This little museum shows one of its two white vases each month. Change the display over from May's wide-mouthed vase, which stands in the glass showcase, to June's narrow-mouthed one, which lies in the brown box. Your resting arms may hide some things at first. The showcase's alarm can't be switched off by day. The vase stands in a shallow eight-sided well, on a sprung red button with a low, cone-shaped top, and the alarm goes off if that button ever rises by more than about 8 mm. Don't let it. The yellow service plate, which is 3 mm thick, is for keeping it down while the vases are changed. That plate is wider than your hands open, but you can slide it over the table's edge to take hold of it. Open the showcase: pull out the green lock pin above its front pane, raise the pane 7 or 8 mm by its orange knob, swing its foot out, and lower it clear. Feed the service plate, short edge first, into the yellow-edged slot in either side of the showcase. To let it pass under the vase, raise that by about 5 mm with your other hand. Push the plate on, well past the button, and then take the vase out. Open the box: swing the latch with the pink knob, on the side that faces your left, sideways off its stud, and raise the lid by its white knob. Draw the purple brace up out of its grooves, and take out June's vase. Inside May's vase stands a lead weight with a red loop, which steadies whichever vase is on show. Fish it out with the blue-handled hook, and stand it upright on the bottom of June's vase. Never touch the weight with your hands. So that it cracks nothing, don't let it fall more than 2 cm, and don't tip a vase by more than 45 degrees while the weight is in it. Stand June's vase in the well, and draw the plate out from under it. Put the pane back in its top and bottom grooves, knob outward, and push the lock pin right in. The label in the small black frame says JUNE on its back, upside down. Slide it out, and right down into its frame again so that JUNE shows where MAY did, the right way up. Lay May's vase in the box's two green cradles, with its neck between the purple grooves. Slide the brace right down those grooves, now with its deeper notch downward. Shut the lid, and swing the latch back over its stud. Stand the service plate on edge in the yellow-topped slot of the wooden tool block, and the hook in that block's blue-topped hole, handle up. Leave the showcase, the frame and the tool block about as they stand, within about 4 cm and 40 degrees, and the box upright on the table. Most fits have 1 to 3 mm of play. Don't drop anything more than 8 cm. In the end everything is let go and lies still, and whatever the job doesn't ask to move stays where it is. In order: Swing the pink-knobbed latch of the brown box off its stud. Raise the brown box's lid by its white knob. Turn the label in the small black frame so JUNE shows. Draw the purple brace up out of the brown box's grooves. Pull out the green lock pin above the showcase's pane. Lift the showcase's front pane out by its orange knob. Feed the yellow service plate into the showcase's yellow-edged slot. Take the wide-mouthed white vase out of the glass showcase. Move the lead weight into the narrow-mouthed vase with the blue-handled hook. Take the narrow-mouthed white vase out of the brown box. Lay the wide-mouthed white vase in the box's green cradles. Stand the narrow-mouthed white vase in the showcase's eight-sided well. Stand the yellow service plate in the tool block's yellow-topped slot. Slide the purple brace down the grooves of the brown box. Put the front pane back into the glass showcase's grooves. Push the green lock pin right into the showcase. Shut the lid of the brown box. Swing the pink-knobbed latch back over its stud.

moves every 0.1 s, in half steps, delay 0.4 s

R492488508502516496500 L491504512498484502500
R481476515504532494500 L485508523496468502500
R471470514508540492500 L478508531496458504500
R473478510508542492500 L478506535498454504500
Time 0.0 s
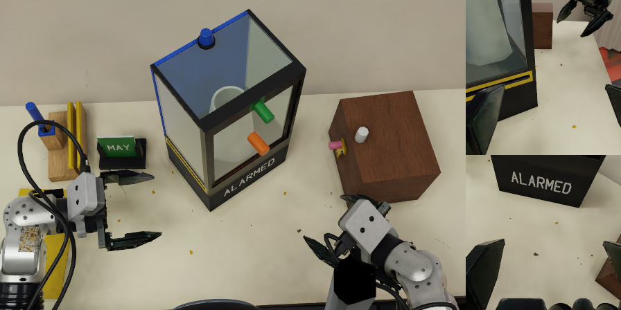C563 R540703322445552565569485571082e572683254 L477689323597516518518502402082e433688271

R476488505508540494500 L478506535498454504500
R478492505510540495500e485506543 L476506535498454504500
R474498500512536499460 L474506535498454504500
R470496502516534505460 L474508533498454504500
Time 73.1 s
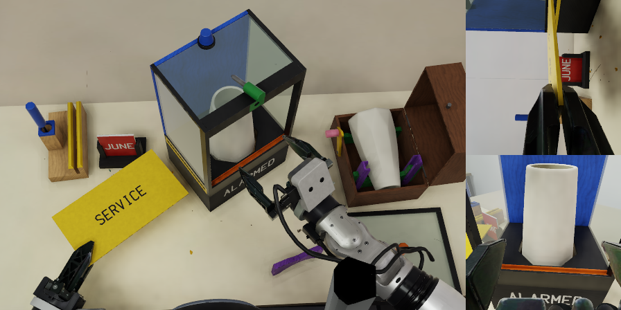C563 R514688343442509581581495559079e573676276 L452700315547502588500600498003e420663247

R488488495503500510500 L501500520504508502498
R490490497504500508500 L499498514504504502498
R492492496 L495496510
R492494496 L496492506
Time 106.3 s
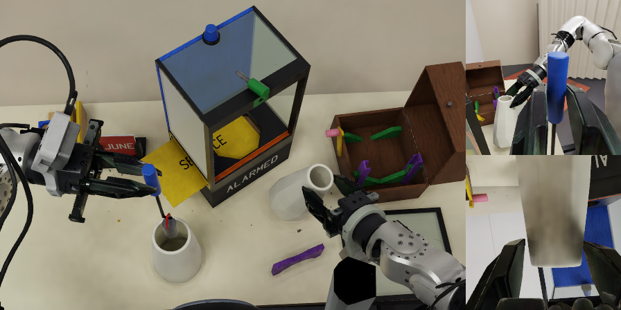C563 R532680335450545574414485451047e578642267 L482639311598498481481502402014e426657281

R500502498500496494490
R500500500
hold
hold
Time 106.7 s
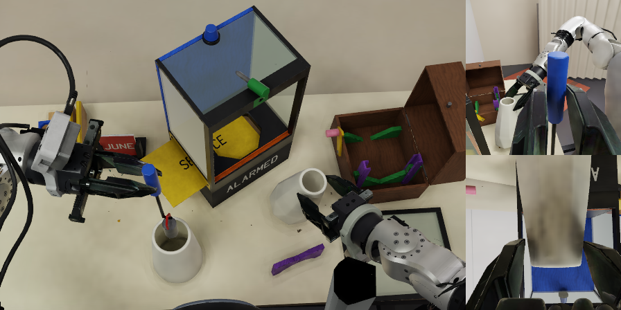C563 R529680334446548569420497440047e578642267 L482639311598498481481502402014e426657281

hold
hold
R500510500490500493490 L483500509500486502490
R502522500481502487490 L465500516500474502490
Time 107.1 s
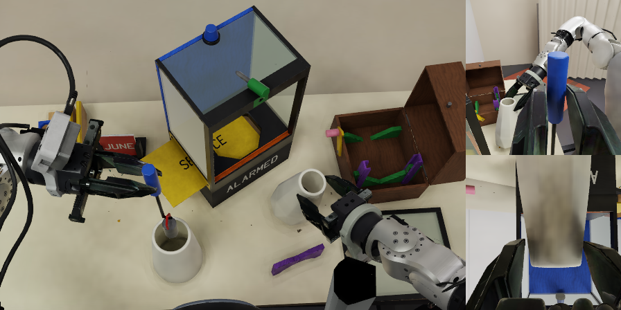C563 R529681334446549568421498439047e578642268 L482639311598498481481502402014e426657281

R504532500481502489490 L453498519500466500490
R508538496484504491490 L455496517502466498490
R506528498492502496490 L455494517504466498490
R504514498 L455492517504466498490
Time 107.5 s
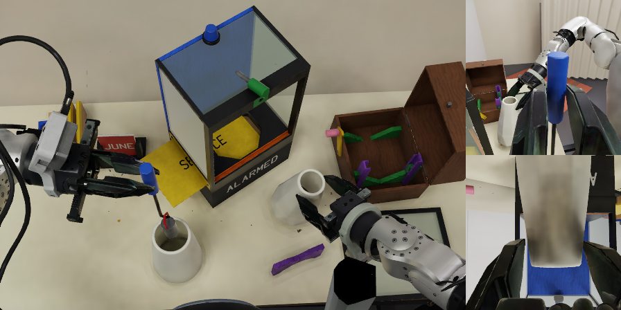C563 R528681334446552567422499438047e578643268 L481639312599498486486502401014e425656280

R504506500498502498534 L453492517504466498490
R502504500498502498534 L453492517502466498490
R502504498498502500528 L471490510504478498490
R502508496496500500509 L490488503504492498490
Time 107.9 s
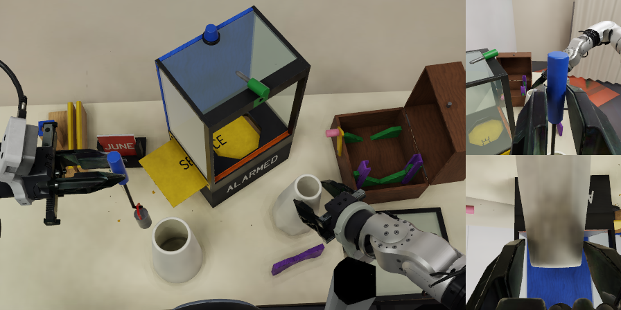C563 R528686334449559563421497438047e579647270 L472640316600499509509501400014e421655271

R507478486 L500490500
R509448480498498498500 L498496500
R503436476 L498504500
R463450480494486506500 L496504502
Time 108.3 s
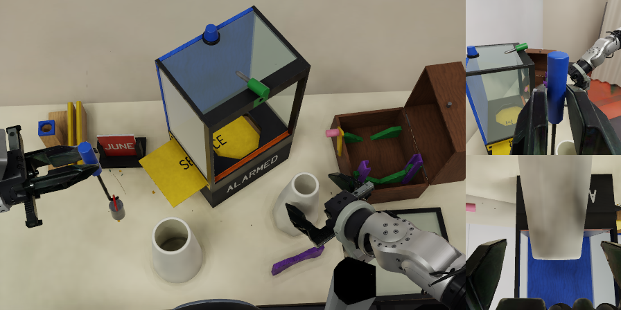C563 R528686335449558563421498439078e578646270 L465640319597498526526501403013e420652265

R433462486492478506500
R430474490490476503500
R443486487492478496500
R443498481492476494500
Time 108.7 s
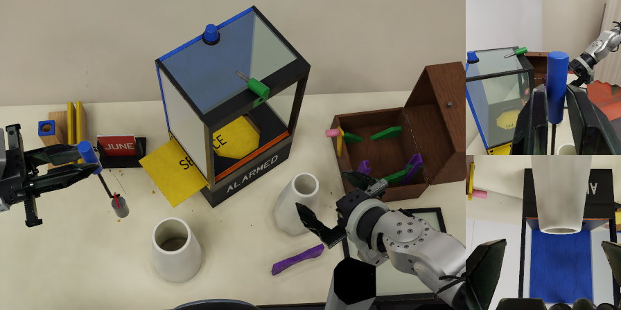C563 R530678332451560563421501438079e577639267 L466639319597497525525502403014e420652265

R447504479494478496500
R447520473494478496500
R442524467496476496500
R442520467498476498500
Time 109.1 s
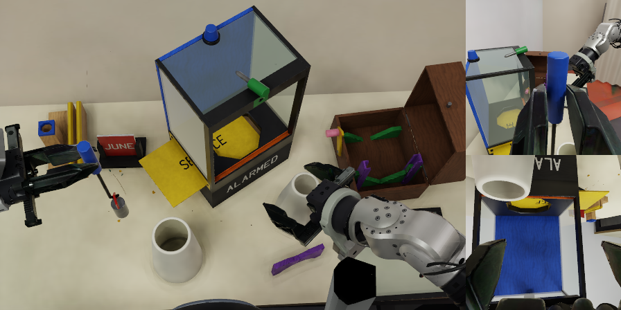C563 R516671330438559552433496425079e577647274 L466639319597498525525502403014e420652265

R446526463500476498500
R446530461502476498500
R444528461504476500500
R463518476504484498500
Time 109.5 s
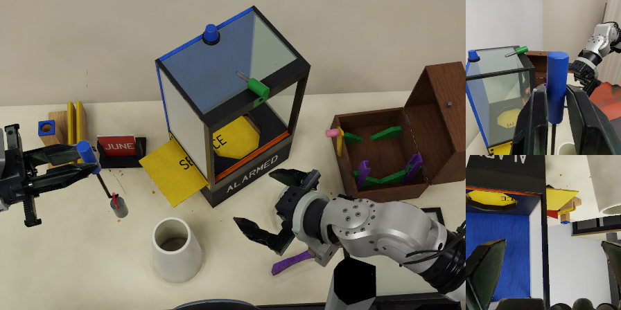C563 R506672326432560543444496417079e575652282 L465639319597498526526502403014e420652265

R471516480504488500500
R471512482504488500500 Le500510504
R469512480502488502500 Le500510504
R475510483502488500500
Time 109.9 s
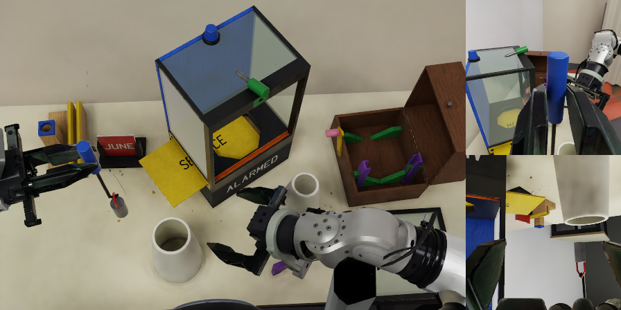C563 R495677318426559532458496410079e571657289 L465639319597498526526502403014e420652265

R481508485502490500500
R483506487502492500500e485518511
R483506487502492500500e485518511
R485506489502492500500
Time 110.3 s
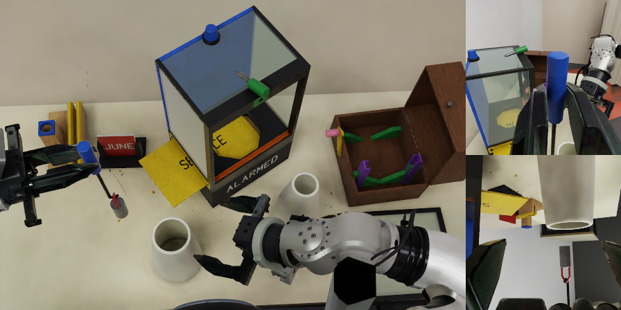C563 R490679315424558528464497407079e568660292 L465639319597498525525502403014e420653265

R486506491504494498500
R488506491502494500500
R494504494
R496502496
